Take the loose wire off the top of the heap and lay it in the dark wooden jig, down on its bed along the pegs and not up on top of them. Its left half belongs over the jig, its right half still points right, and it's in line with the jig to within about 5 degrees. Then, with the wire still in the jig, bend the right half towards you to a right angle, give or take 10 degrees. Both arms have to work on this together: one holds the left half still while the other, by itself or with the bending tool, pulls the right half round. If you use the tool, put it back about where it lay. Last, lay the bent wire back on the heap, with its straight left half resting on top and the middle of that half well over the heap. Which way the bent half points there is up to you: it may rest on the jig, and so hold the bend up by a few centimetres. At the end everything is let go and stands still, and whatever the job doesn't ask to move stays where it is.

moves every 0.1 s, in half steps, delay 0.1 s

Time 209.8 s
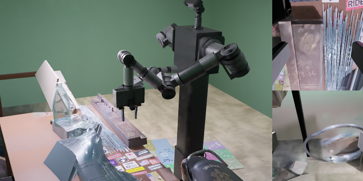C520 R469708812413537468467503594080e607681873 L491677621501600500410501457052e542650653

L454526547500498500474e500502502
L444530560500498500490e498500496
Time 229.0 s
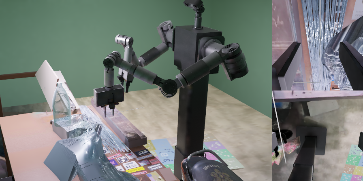C520 R481678731488599494461501592081e501661786 L463681644495599516410503457036e540634624

L498486496
hold
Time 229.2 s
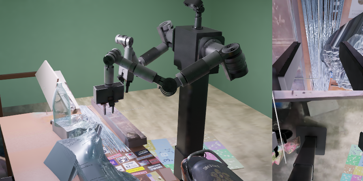C520 R481678731488599494461501592081e501661786 L463678643495599516410502457036e540632624

hold
hold
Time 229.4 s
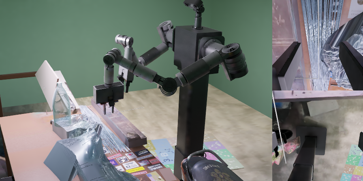C520 R481678731488599494461501592081e501661786 L463678643495599516410502457036e540632624

hold
hold
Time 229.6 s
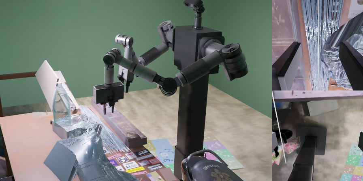C520 R481678731488599494461501592081e501661786 L463678643495599516410502457036e540632624

hold
hold
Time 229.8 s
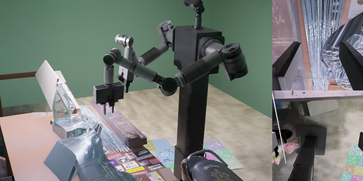C520 R481678731488599494461501592081e501661786 L463678643495599516410502457036e540632624

hold
hold
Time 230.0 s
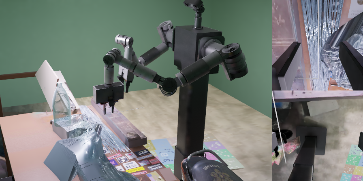C520 R481678731488599494461501592081e501661786 L463678643495599516410502457036e540632624

hold
hold
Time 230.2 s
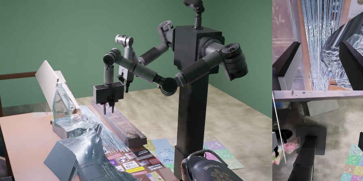C520 R481678731488599494461501592081e501661786 L463678643495599516410502457036e540632624

hold
hold
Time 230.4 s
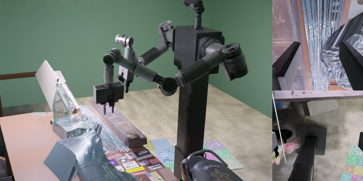C520 R481678731488599494461501592081e501661786 L463678643495599516410502457036e540632624

done
